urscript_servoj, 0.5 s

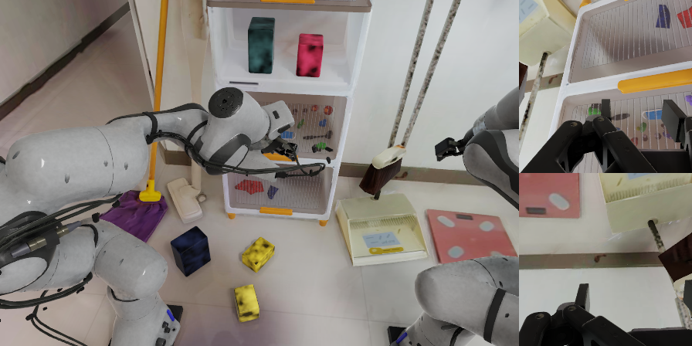R joints 15 -67 -19 -160 -23 123 8, 350 -432 408, 50 1 -87, -1 100 0, 89. L joints -26 -40 -22 -154 -5 154 -22, 340 37 401, 56 -32 -77, 42 90 -7, 55. Camera -424 30 1002, 74 7 -66, 9 -100 1
servoj([0.2652, -1.1762, -0.3348, -2.7908, -0.3951, 2.1521, 0.1431]) # right
rq_move(1) # right
servoj([-0.4617, -0.7047, -0.3878, -2.6833, -0.0958, 2.6873, -0.3858]) # left
rq_move(98) # left

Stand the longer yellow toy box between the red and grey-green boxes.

rq_move(0) # right
servoj([-0.6134, -0.6404, -0.2211, -2.7832, -0.1869, 2.7149, -0.1929]) # left
rq_move(97) # left
